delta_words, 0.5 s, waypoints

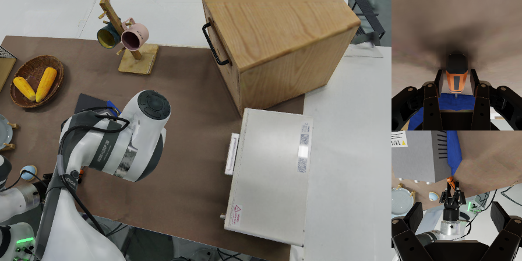R -378 681 217, -64 77 -1, 46 36 -81, 88. L -664 911 181, 29 83 47, -85 1 53, 44. Camera 924, -17 92 35, 98 18 0

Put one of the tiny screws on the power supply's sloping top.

R tipaway 0 L left 6 up 57 away 8 tipnear 3 ccw 8 tipright 3 close 24
